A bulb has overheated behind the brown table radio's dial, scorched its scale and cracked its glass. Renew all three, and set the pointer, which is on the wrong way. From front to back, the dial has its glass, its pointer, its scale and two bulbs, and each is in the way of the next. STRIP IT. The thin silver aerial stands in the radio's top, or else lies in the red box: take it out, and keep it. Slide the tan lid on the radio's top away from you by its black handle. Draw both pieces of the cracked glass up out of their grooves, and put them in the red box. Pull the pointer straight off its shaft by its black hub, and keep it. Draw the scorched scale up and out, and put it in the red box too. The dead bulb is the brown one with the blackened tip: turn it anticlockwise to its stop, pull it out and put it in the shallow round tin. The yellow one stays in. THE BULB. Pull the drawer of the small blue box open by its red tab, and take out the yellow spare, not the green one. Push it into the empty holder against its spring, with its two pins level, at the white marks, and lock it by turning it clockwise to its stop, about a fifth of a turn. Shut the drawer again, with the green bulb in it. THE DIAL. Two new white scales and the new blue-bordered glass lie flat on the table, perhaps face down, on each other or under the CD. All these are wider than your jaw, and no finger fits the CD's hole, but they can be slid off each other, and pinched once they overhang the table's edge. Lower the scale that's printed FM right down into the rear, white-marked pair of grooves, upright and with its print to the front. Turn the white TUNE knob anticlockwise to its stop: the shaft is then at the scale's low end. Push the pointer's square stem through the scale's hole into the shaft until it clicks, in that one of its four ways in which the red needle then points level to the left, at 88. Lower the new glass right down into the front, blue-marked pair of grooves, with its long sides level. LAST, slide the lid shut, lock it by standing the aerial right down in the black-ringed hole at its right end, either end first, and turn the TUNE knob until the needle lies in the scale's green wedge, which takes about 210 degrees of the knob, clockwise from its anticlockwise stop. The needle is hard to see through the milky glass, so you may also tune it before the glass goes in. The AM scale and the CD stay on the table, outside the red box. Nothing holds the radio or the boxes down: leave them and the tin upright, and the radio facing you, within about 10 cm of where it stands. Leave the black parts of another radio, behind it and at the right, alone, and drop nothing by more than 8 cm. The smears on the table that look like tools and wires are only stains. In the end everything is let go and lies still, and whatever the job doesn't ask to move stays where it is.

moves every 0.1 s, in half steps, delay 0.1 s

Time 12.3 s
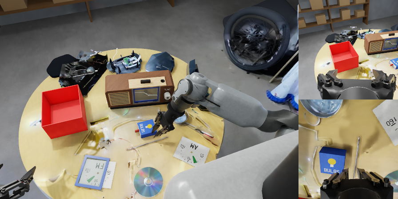C552 R506712360453588487542509409023e624656334 L416639301505556583600501493090e462611169

R516498518510498498500e511492505
R556486572534492491500e541468516
R605458640566482483500e579436530
R646418684589474476500e610404533
R672374691600470467500e630378522
R677340669598466460500e634364504
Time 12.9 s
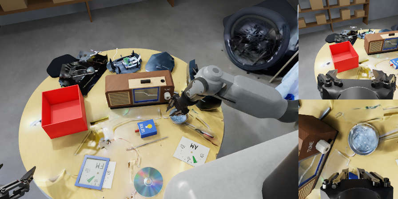C552 R531697394466588534561548437023e640642337 L416639301505556583600501493090e462611169

R663324631592466455500e625364483
R639332587578472458500e609376467
R603366543557478466500e583402460
R564416519534486478500e553436469
R529466504513494490500e522472485
